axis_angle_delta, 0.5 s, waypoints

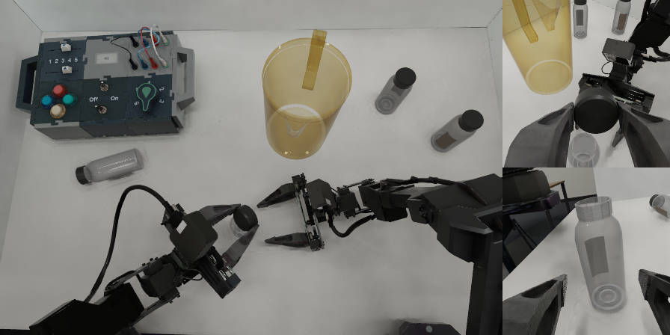R 256 0 73, -24 96 -14, 96 23 -13, 66. L 243 37 219, 58 -67 -46, -75 -66 3, 40. Camera 165 -3 835, 26 5 -96, 2 -100 -4

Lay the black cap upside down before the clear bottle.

right position: -1.0 -2.0 9.0; rotation: -0.03 0.94 -0.34 42.3; gripper: 6.7
left position: -0.2 -0.2 3.4; rotation: -0.94 -0.20 -0.28 28.9; gripper: 2.8
